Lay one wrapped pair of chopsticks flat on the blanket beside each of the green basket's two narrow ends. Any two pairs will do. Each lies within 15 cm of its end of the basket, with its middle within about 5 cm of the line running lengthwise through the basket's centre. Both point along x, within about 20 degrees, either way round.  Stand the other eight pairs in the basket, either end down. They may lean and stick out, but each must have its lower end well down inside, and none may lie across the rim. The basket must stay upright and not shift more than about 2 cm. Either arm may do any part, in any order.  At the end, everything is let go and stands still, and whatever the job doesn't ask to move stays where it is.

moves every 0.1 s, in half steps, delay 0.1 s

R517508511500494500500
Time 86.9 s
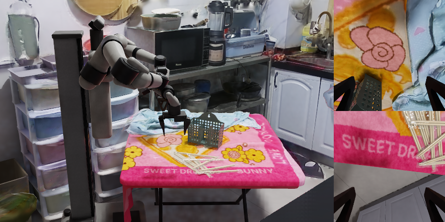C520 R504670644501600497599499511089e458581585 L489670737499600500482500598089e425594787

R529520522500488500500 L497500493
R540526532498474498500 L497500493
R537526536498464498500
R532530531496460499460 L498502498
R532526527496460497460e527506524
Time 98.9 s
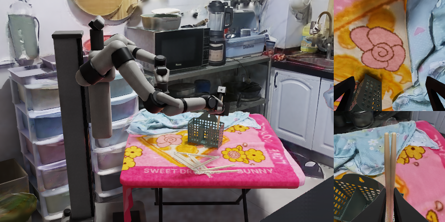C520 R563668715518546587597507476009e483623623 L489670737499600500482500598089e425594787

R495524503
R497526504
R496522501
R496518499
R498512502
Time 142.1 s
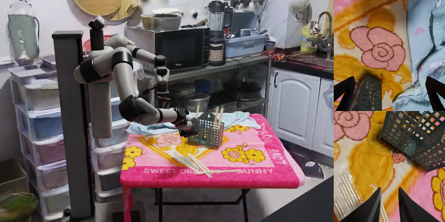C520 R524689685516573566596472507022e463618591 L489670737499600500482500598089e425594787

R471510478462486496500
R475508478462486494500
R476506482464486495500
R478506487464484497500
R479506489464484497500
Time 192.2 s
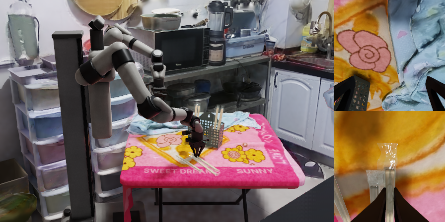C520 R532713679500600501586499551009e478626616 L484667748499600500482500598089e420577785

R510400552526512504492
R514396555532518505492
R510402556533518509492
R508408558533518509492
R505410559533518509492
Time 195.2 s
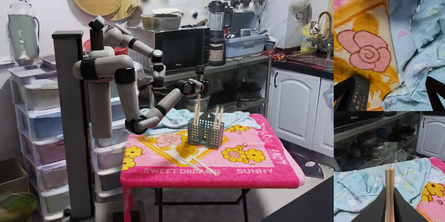C520 R539639733520524595597506478009e462653636 L484667748499600500482500598089e420577785

hold
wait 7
R499530496
R496560489
R496562489
R494566489
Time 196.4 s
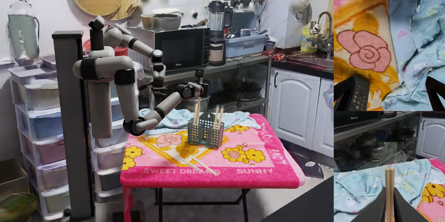C520 R539644733521522595597506477009e460654635 L484667748499600500482500598089e420577785

R496562489
R495548491
R494560489
R495554491
R495554491
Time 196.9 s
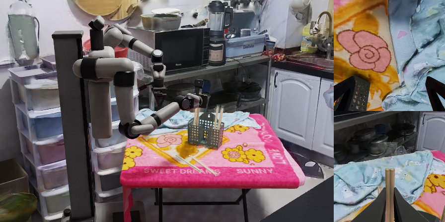C520 R538657731521522595597506477009e455657634 L484667748499600500482500598089e420577785

R495536491
R497526492
R499524492
R499528492
R499528492
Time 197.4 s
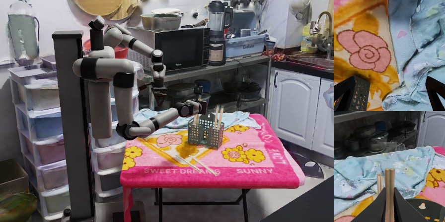C520 R537665730521522595597506477009e453658633 L484667748499600500482500598089e420577785

R499520494
R501516494
R499516494
R499516494
R499516494
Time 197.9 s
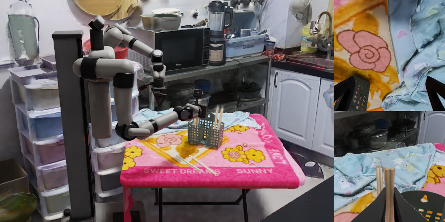C520 R537669730521522595597507477009e452658633 L484667748499600500482500598089e420577785

R499514494
R501508494500500500522
R501506494500500500522
R501504496500500500518
R500504498
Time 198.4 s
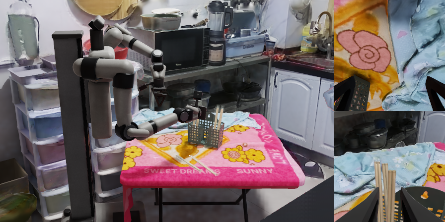C520 R537670729521522595597507477028e451659633 L484667748499600500482500598089e420577785

R500502498
R501504496
hold
hold
hold
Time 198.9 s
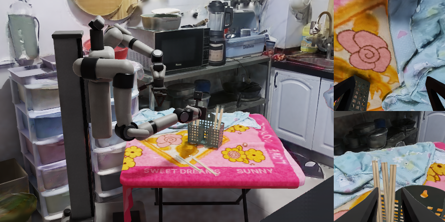C520 R537671729521522595597507477029e451659632 L484667748499600500482500598089e420577785

hold
R498496471498498500500
R496492443
R501496423494498499500
R499510427490494501500
R499514427486492500500
R501506456492494501500
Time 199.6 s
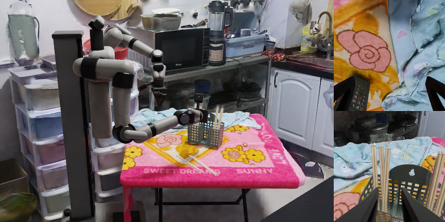C520 R537671714518527595598504480029e450657623 L484667748499600500482500598089e420577785

R502506458490492499500
R504508448486488498500
R513512429481490495500
R514512429481488495500
R510516433481486495500
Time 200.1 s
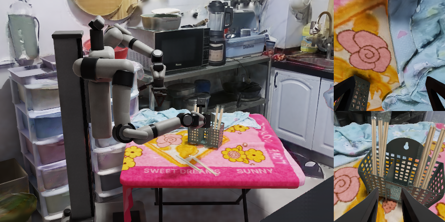C520 R538675700511538592599501487029e451653614 L484667748499600500482500598089e420577785

R511516437481490495500
R511514437481488495500
R512518433479486495500
R515516442481490495500
R514514444481490495500
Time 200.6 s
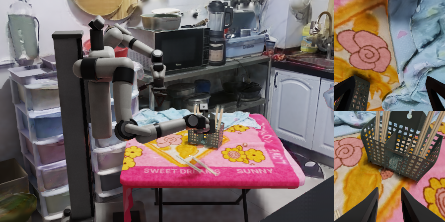C520 R540680684503553585600497498029e455647606 L484667748499600500482500598089e420577785

R513516439479486495500
R512514449482490495500
R514514449481488495500
R510518443477484495500e525462481
R516520434471484494500
